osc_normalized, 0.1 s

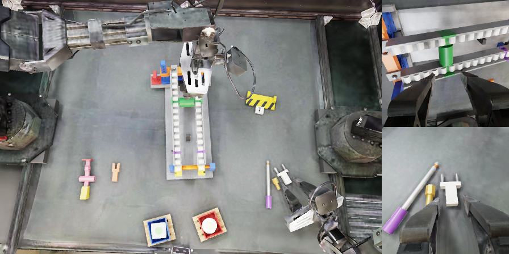R -127 -289 17, 77 39 -51, 47 -88 3, 31. L 85 0 145, -15 12 -98, -99 -8 14, 35. Camera -209 -11 784, 29 0 -96, 3 -100 1

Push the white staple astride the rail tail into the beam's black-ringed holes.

[0.000, -0.003, -0.001, 0.000, 0.000, 0.000, 0.17, 0.000, 0.000, 0.000, 0.000, 0.000, 0.000, 0.04]
